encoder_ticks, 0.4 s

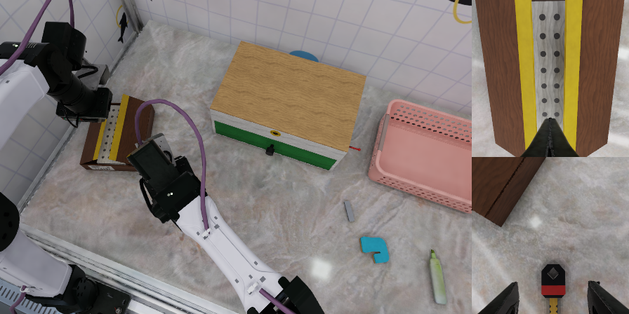R joints 63 147 133 -42 7 11, 313 240 71, 37 43 -83, 75 -66 -1, 45. L joints 17 106 90 -65 0 0, 367 423 139, 16 6 -99, 31 -95 -1, 0. Camera 144 0 753, 36 14 -92, 35 -94 0
2767,3720,3558,1570,2128,2173,45,2238,3257,3075,1313,2043,2043,0

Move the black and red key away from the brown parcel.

2764,3721,3488,1653,2126,2171,44,2238,3257,3075,1313,2043,2043,0
